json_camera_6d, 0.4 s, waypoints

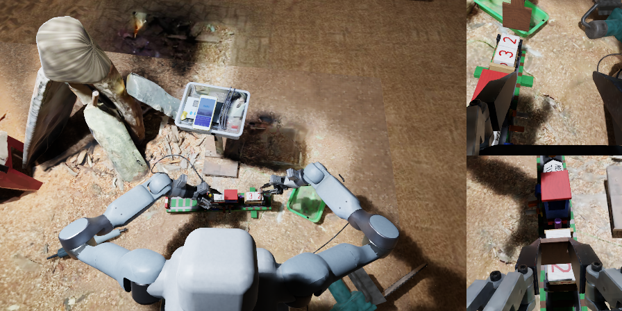R 145 176 1340, -71 33 62, -1 -88 47, 25. L -61 212 1272, 86 30 42, 7 75 -66, 71. Camera 1568, 0 -40 -92
{"right": {"position": [0.145, 0.176, 1.340], "rotation": [-0.701, -0.328, -0.634, -0.009, -0.884, 0.467], "gripper": 0.025}, "left": {"position": [-0.061, 0.212, 1.272], "rotation": [0.513, -0.595, -0.618, 0.069, 0.747, -0.661], "gripper": 0.071}}

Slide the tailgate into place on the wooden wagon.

{"right": {"position": [0.168, 0.180, 1.367], "rotation": [-0.704, -0.310, -0.639, -0.007, -0.897, 0.442], "gripper": 0.000}, "left": {"position": [-0.061, 0.212, 1.272], "rotation": [0.513, -0.595, -0.619, 0.069, 0.747, -0.661], "gripper": 0.072}}
